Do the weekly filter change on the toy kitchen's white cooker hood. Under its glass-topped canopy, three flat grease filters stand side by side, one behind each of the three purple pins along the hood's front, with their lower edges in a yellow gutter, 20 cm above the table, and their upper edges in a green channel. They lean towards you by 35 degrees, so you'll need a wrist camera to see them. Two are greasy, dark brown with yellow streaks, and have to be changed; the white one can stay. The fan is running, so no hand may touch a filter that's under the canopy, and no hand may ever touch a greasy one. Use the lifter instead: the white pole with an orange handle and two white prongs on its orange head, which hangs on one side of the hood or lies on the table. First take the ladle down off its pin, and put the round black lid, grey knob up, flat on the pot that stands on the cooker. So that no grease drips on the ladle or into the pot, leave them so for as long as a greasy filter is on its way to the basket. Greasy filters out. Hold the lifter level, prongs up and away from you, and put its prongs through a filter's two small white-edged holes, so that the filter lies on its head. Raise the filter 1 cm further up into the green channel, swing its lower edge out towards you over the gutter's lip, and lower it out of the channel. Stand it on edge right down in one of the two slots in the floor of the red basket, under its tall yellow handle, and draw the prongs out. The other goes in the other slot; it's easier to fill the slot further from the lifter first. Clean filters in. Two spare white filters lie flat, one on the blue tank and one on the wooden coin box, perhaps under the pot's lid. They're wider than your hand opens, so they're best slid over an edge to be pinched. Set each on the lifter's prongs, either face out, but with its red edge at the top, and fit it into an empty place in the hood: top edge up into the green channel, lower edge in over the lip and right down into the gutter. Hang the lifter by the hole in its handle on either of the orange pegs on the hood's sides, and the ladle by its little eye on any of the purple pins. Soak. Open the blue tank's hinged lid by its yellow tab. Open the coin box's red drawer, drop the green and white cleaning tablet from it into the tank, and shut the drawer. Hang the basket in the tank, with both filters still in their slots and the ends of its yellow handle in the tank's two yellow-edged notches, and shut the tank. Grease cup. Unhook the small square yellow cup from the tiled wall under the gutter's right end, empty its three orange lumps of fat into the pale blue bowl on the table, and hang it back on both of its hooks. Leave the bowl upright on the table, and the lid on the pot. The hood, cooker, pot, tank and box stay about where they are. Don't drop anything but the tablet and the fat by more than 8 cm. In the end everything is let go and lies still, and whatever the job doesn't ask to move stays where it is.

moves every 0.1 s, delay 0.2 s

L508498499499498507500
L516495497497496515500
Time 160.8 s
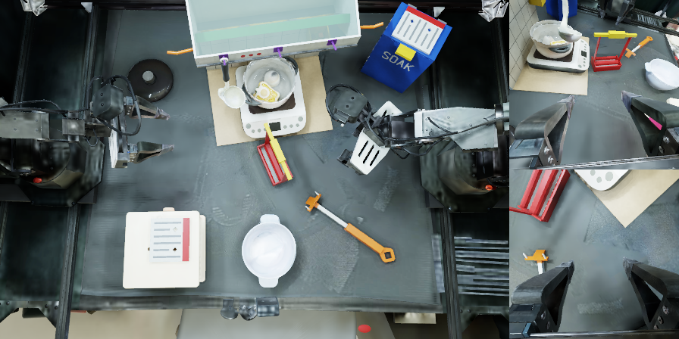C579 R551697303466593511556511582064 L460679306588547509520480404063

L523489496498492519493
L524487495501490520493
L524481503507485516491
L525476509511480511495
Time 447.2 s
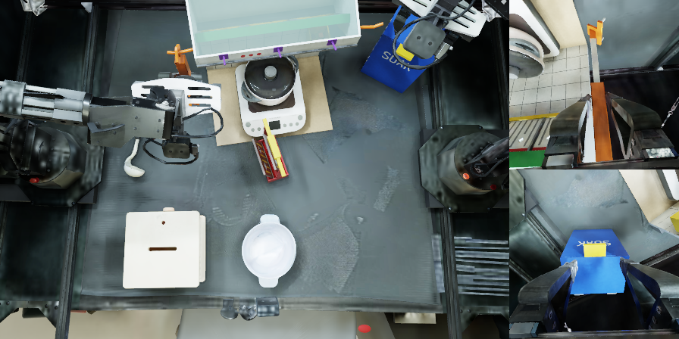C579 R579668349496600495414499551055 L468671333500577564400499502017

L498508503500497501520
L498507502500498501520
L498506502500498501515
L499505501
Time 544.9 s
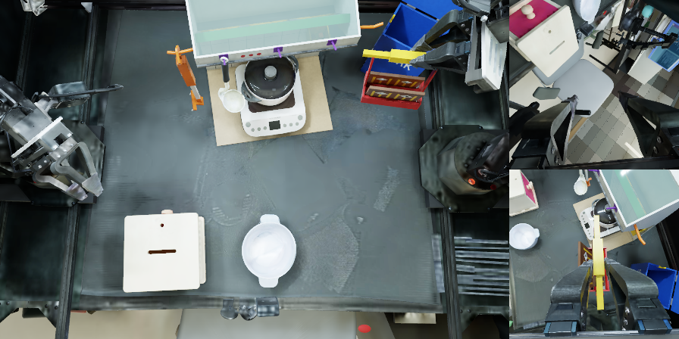C579 R561630322437577510521504598014 L440642270559553439568427502054

R519507515496502501490
R517509518495504501490
R517510523494505501490
R516509530496507503490
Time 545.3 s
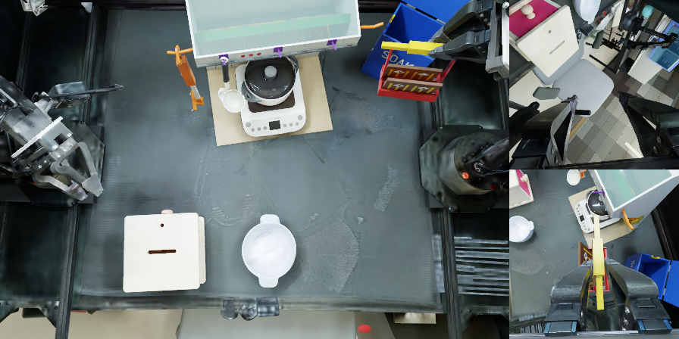C579 R570632327438578510523506597014 L440642270559553439568427502054

R517507537499509504490
R518504546502512506490
R519503552504514507490
R521502555505515508490
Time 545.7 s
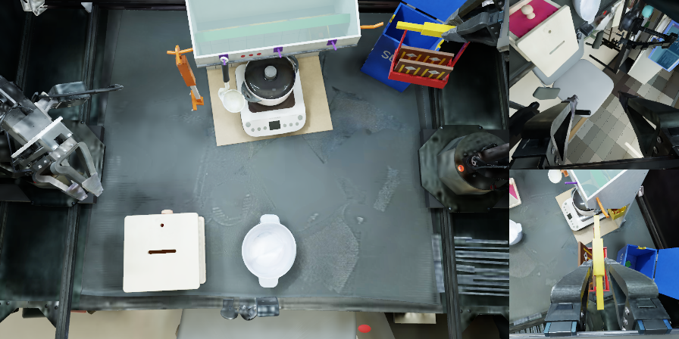C579 R577634338437576517532506595014 L440642270559553439568427502054

R522501555506515508490
R519503547505513507490
R516506539504510507490
R508511522502505505490
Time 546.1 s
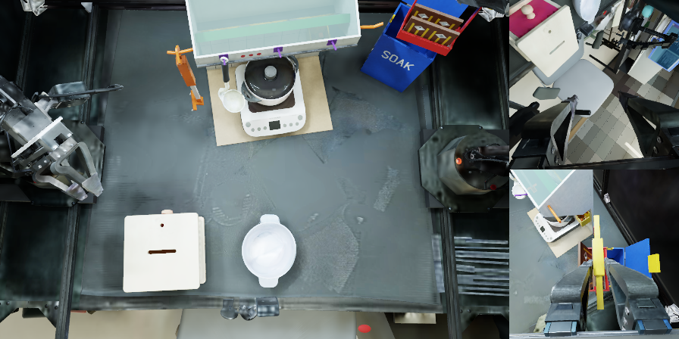C579 R585634356437570534548500588014 L440642270559553439568427502054

R503516511501503504490
R499512505500501503490
R498505504
R498501502
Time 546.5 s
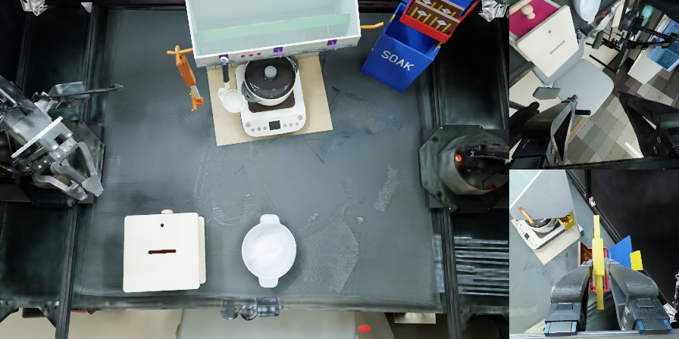C579 R587639360437567538551499586014 L440642270559553439568427502054

R497499502
R498499502
R498499503
R498499503
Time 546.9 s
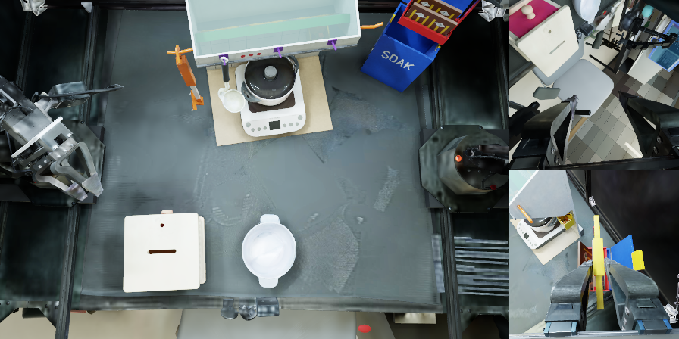C579 R587639360437567538551499586014 L440642270559553439568427502054

R498500503
R498500503
R498499503
R498499504
R498499504
R498499504
R498499504
R498499504
R498499503
R498500503
R498499503
R498499503
R498499503
R498499503
R498499504
R498499503
R498499504
R498500504
R498499503
R498499503
R498499503
R498499503
R496504504499499502490
R495508505
R494510505499499502490
R494510505499499503490
R494509505498499503490
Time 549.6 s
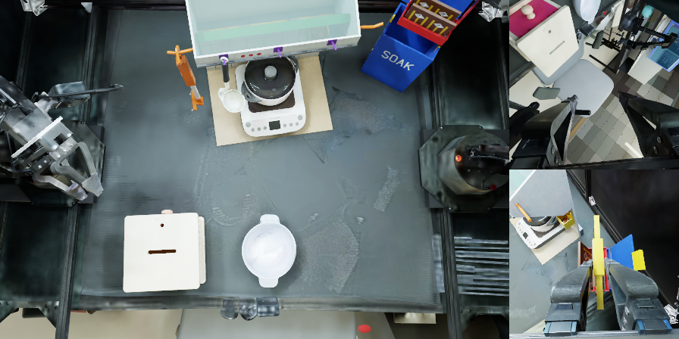C579 R587641360437567538551499586014 L440642270559553440568427502054

R494509505499499503490
R495505504499499503490
R495503503499499503490
R496506503499500503490
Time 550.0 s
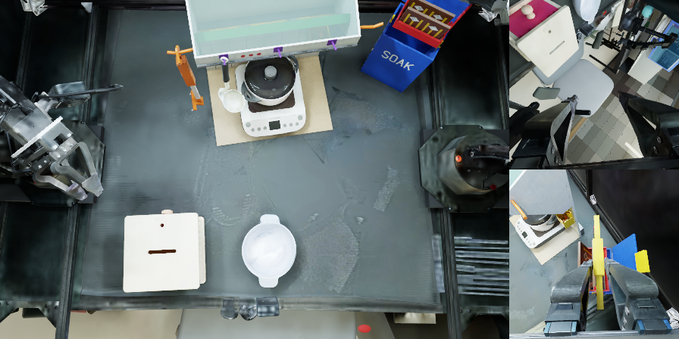C579 R586644361435567537549500587014 L440642270559553440568427502054

R497510503
R497513503
R497514503
R497515503
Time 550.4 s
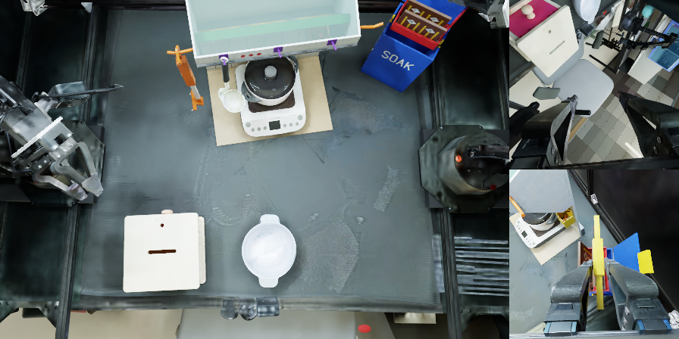C579 R586647361435567537549500587014 L440642270559553439568427502054

R497517503
R497523502
R497528502
R497533502
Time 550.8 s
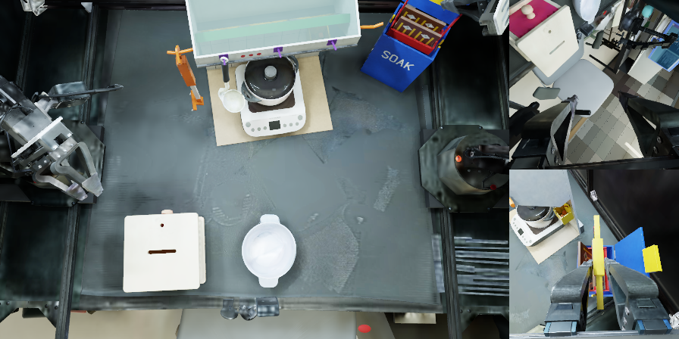C579 R586653361435566537549500587014 L440642270559553439568427502054

R497533502
R497522502
R497519502
R497519502
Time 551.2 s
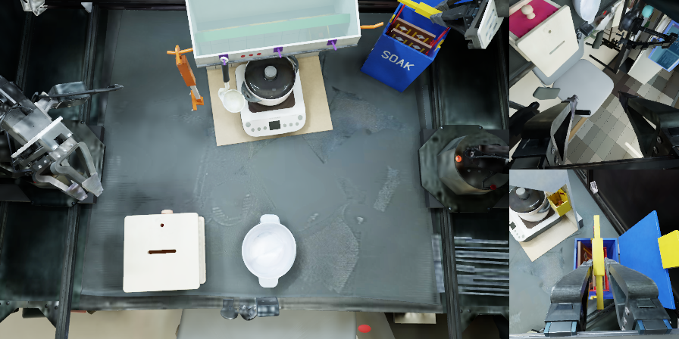C579 R586663361435566537549500587014 L440642270559553439568427502054

R496519501
R496514501
R497512502
R497511501
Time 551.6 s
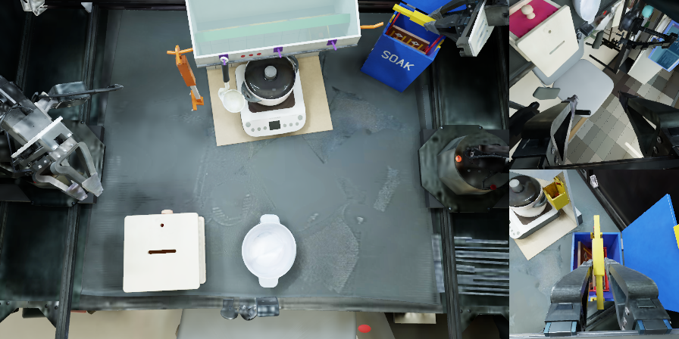C579 R586669361435566537549500587014 L440642270559553439568427502054

R497510501
R497509501
R497508501
R497508501
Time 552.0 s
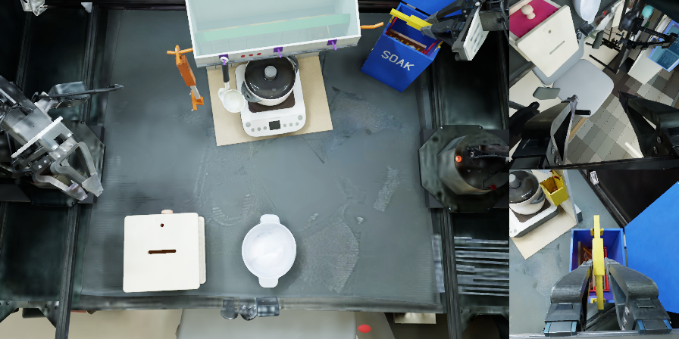C579 R586672361435566537549500587014 L440642270559553439568427502054

R497506501
R497504501
R497502501
R499500502
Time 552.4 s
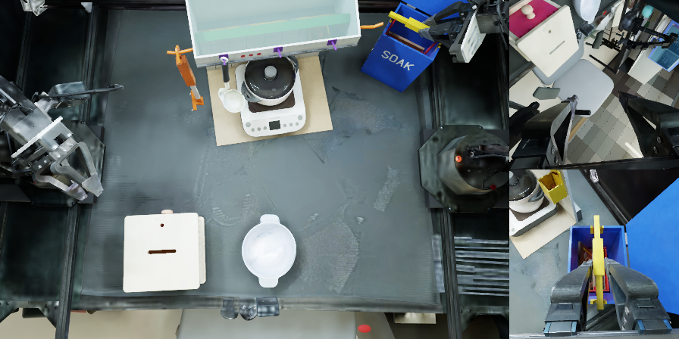C579 R586674361435566537549500587014 L440642270559553439568427502054

R499499501499501501490
hold
R499499502
R499499502
R499500502
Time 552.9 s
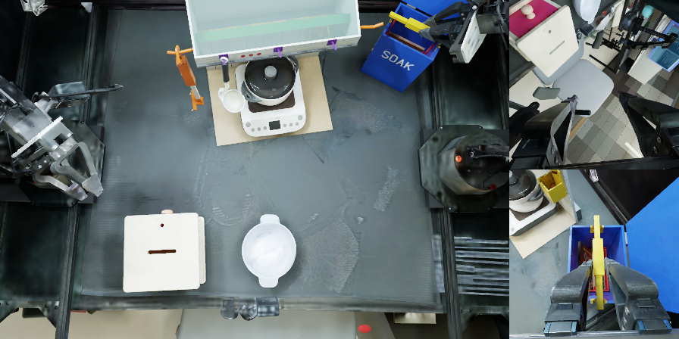C579 R586674361435566537549500587014 L440642270559553439568427502054

R499499502
R499499502
R499500502
R499499502
R499499502
R499499502
R499499502
R499499502
R498499502
R499499502
R499499502
R499499502
R499499502
R499499502
R498500502
R499500502
R499499502
R499499502
R498499502
R498499502
R499499502
R500501501
R501503500500502502490
R501507500499502502490
R501509502498502502490
R501507503498502502490
R500508502498502502490
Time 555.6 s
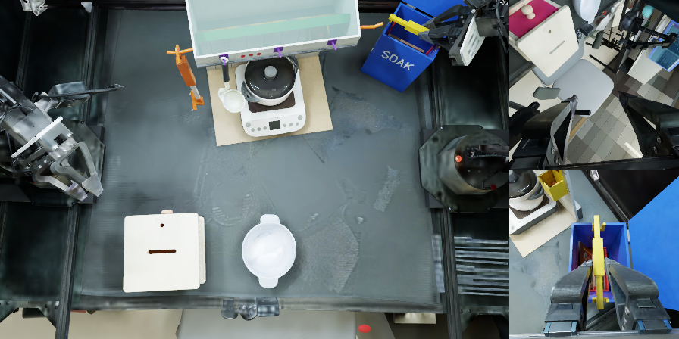C579 R586675360435566537549499587014 L440642270559553439568427502054

R500508503499502502490
R500508502498502502490
R500508502498502502490
R500507502498502502490
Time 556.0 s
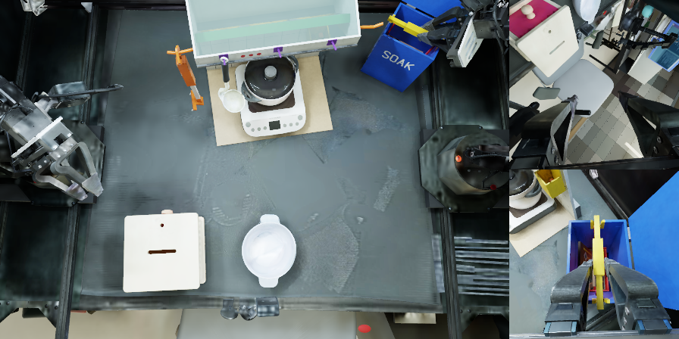C579 R587677360435566537550499587014 L440642270559553440568427502054

R500507502498502502490
R500505502
R500503502
R499501501499501501490
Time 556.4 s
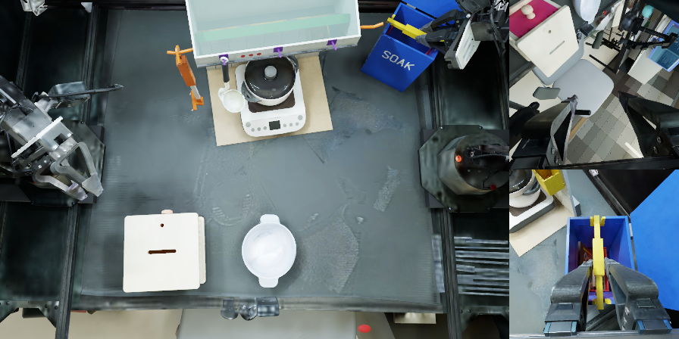C579 R587679360435566538550500587014 L440642270559553440568427502054

R498500500500500501490
hold
hold
hold
hold
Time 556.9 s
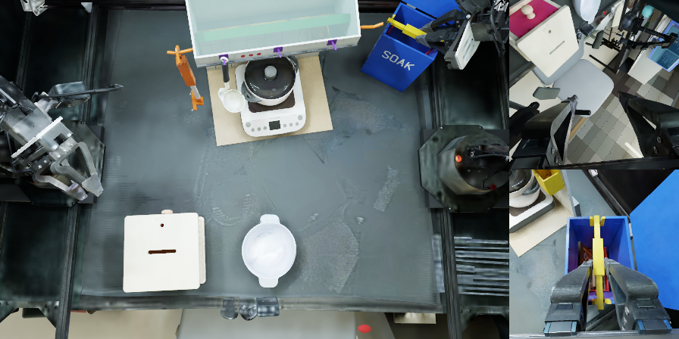C579 R587679360435566538550499587014 L440642270559553440568427502054

hold
hold
hold
hold
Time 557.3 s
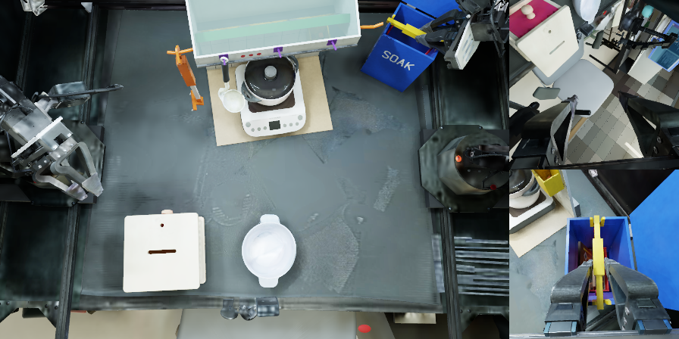C579 R586679361435566538550500586014 L440642270559553440568427502054

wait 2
R500503499 L507506499500502505500
R500506500499500500490 L515512497498504510500
R500506499498500500515 L520516495498506513500
R500505499498500500515 L522517494497506514500
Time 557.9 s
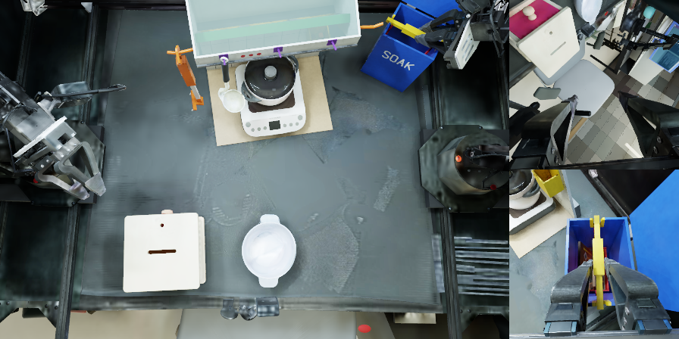C579 R586679361434565538550500586014 L442644270555556438572430501054

R502494501500500500513 L521516493498505512500
R504482503501500499500 L520516493499504511500
R510473500 L512509495499503506500
R516469497 L505503497
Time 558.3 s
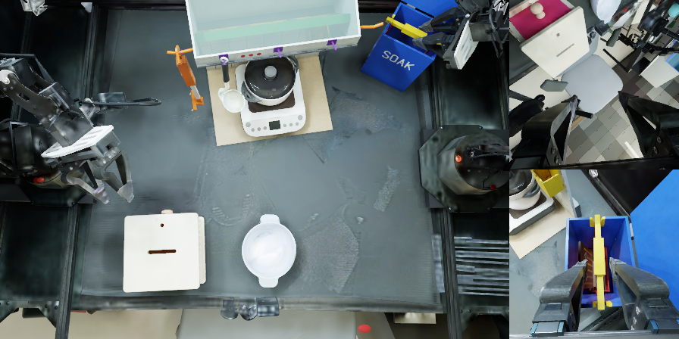C579 R586678361434565537550502586028 L449651268542562434582442498054

R521469493 L501498499
R522468493 L500497499
R521464497501500497500 L500497499
R519460501501499494500 L500497499
